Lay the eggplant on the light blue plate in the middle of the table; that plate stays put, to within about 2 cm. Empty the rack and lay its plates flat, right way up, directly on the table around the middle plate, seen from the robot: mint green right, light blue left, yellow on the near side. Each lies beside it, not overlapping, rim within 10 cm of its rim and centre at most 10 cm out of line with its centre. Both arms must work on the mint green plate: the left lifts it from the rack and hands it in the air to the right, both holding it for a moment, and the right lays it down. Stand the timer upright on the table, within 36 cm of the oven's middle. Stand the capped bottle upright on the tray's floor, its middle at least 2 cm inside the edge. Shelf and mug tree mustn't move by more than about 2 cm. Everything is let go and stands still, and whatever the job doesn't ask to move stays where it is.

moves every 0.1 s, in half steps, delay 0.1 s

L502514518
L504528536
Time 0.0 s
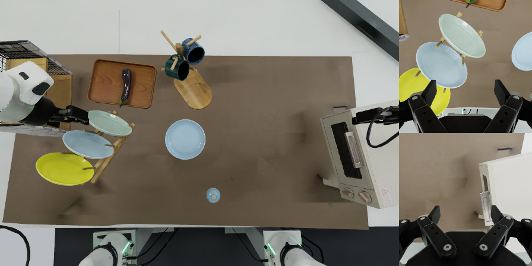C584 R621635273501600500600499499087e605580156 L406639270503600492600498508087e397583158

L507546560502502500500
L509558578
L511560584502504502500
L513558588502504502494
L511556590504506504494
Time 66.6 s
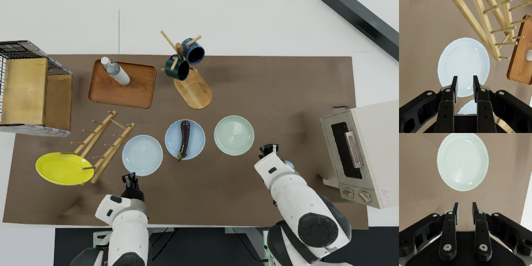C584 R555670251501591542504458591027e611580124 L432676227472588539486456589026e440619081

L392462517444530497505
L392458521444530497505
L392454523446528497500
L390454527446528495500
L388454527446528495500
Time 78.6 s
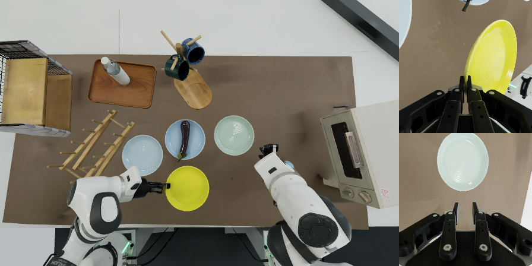C584 R555670251501591542504458591027e611580124 L468702215566575495574434492006e405581127

L544524498496512492493
L546522499496510492493
L546522501496510492493
L546518501496510492493
L544512502496508492493
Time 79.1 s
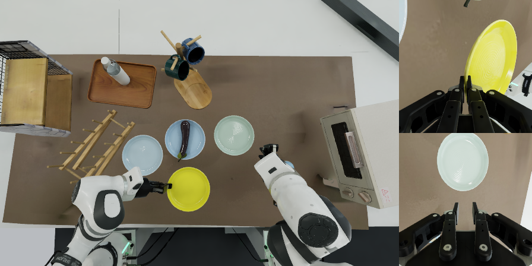C584 R555670251501591542504458591027e611580124 L469706214568573493573432490006e405580131

L542508504496508494493
L540504504496506496493
L540502504496506496493
L540502504496506496493
L534504502496506496493
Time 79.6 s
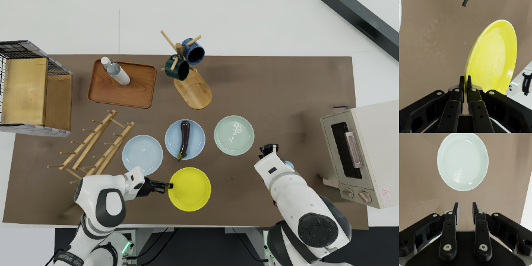C584 R555670251501591542504458591027e611580124 L471706214568573493572431488006e405580133

L522506502494504496493
L510506502
L502504500
hold
L494496498
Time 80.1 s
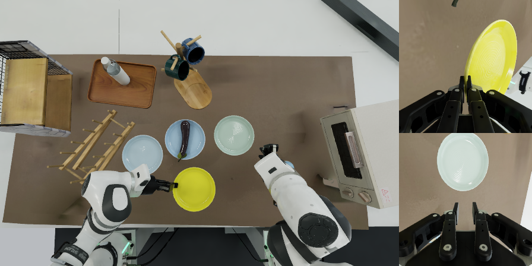C584 R555670251501591542504458591027e611580124 L475707214570571489570430489006e405580139

L494494498
L494494498
L494494498
L494494498
L494494498
L494494498
L494494496
L496494496
L496494496
L496496496
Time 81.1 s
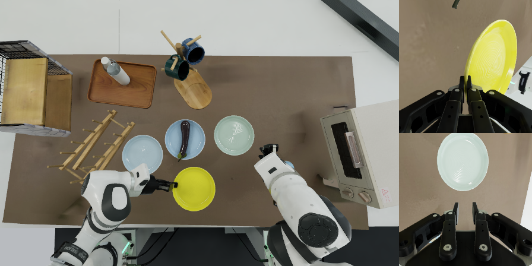C584 R555670251501591542504458591027e611580124 L475706215570571490570429489006e405580139

L494500494
L496502494
L496502496
hold
hold
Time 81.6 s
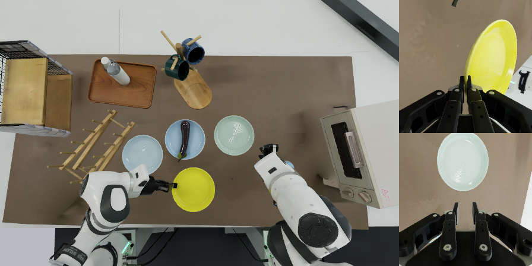C584 R555670251501591542504458591027e611580124 L474706214570571490570429489006e405580137

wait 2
L502512500502500502493
L504522500
L504532500
L508540502504502502493
L510544504
L514546506504500502493
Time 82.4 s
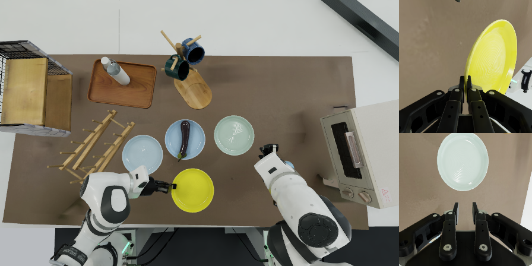C584 R555670251501591542504458591027e611580124 L473708213569572490571430487006e405580138

L516540508
L516532510
L518524510500500498514
L520518510500498498513
L522514510500498498520
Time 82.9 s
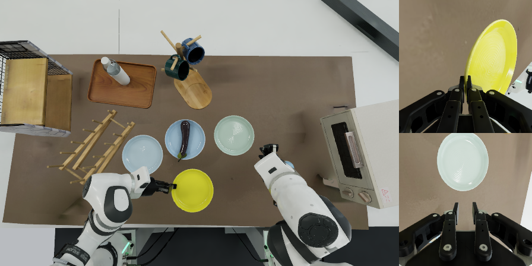C584 R555670251501591542504458591027e611580124 L473711213568573490571431486010e406580139

L524512510500498498512
L508500512500498498507
L492486516
L474464518
L458442518
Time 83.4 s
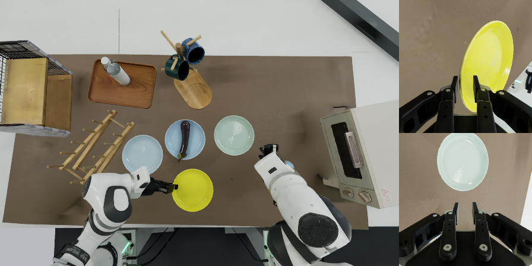C584 R555670251501591542504458591027e611580124 L473710213568572490571431486027e405580138

L464410514
L476388508
L490388502
L498398502
L500434502
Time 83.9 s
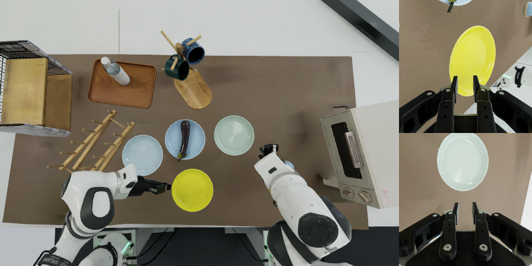C584 R555670251501591542504458591027e611580124 L468692215570571490570430485027e404581125

L500466504
L500490506
L498502506
L498506506
L500504506
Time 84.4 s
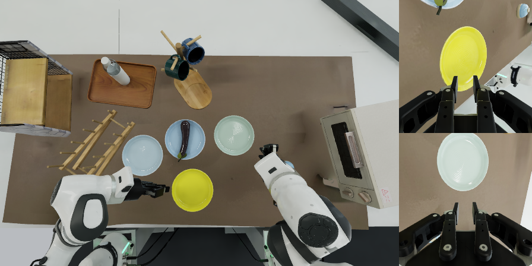C584 R555670251501591542504458591027e611580124 L468687215569572491570431485027e404582118

L502504506
L504504506
L504504506
L504504506
L504502506
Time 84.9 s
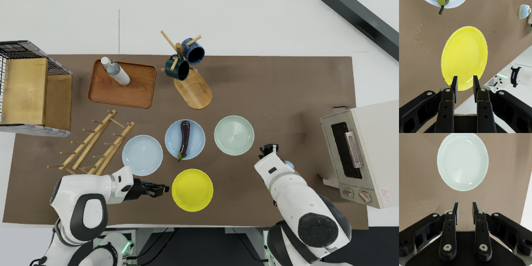C584 R555670251501591542504458591027e611580124 L467687215569572491571431486027e404582118

L504502506
L502500504
hold
hold
hold
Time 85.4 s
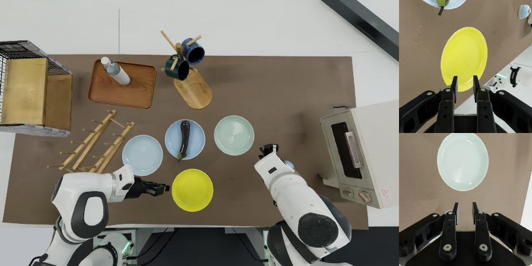C584 R555670251501591542504458591027e611580124 L468688215569572490571430487027e404581120

hold
hold
hold
hold
hold
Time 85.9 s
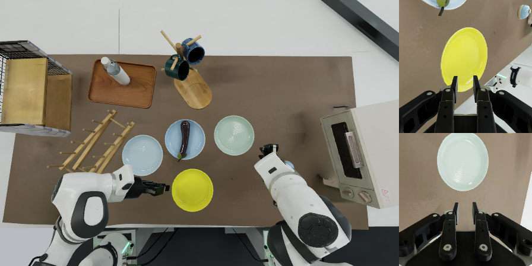C584 R555670251501591542504458591027e611580124 L468688215569572490571430487027e404581120

hold
hold
hold
hold
hold
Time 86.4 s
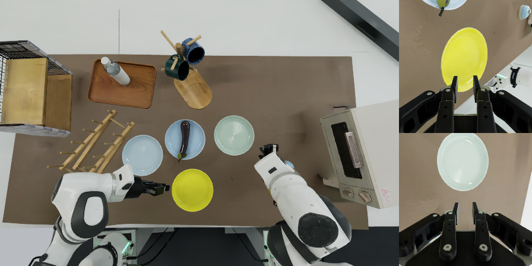C584 R555670251501591542504458591027e611580124 L468688215569572490571430487027e404581120

hold
hold
hold
hold
hold
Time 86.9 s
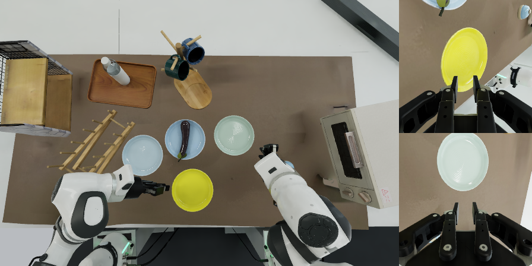C584 R555670251501591542504458591027e611580124 L468688215569572490571430487027e404581120

done
